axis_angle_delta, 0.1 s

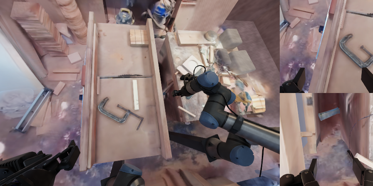R 464 -185 135, 0 0 -100, -25 -97 0, 59. L 371 462 427, 47 2 -88, 3 -100 -1, 88. Camera 386 237 839, 23 -21 -95, -28 -95 14

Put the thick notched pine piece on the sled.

right position: -3.2 -6.9 -0.6; rotation: -0.07 -0.03 -1.00 1.1
